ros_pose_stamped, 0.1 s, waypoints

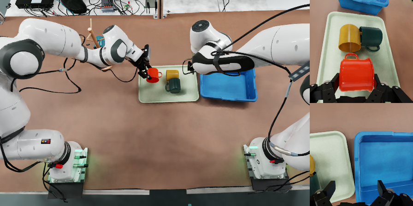R 416 -218 133, -3 -22 -98, -12 -97 22, 89. L 445 71 90, -20 -53 -83, -98 7 20, 71. Camera -116 36 1043, 37 1 -93, -2 -100 -2
right_pose: {position: {x: 0.4164, y: -0.2184, z: 0.1334}, orientation: {x: 0.992, y: -0.063, z: -0.006, w: 0.110}}
right_gripper: {position: 0.0894}
left_pose: {position: {x: 0.4453, y: 0.0709, z: 0.0904}, orientation: {x: 0.670, y: -0.682, z: 0.121, w: 0.269}}
left_gripper: {position: 0.0709}

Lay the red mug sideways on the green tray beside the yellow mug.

right_pose: {position: {x: 0.4176, y: -0.2171, z: 0.1350}, orientation: {x: 0.992, y: -0.060, z: -0.008, w: 0.113}}
left_pose: {position: {x: 0.4457, y: 0.0699, z: 0.0889}, orientation: {x: 0.669, y: -0.682, z: 0.121, w: 0.269}}
left_gripper: {position: 0.0313}
